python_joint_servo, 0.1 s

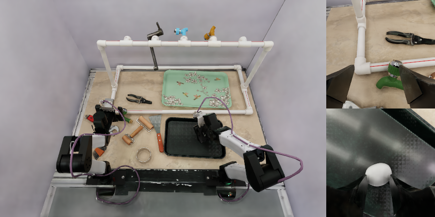R joints 21 72 28 -16 -4 -8, 228 -211 20, 43 24 -87, 49 -87 0, 42. L joints 2 81 16 51 6 4, 367 302 97, 97 -7 -25, -8 -100 -4, 90. Camera -164 -8 998, 51 2 -86, 1 -100 -2
right.servo_j([0.367, 1.258, 0.486, -0.278, -0.074, -0.134])
right.gripper.move(0.042)
left.servo_j([0.026, 1.416, 0.287, 0.888, 0.101, 0.067])
left.gripper.move(0.090)

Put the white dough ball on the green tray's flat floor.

right.servo_j([0.366, 1.194, 0.591, -0.457, -0.074, -0.134])
right.gripper.move(0.034)
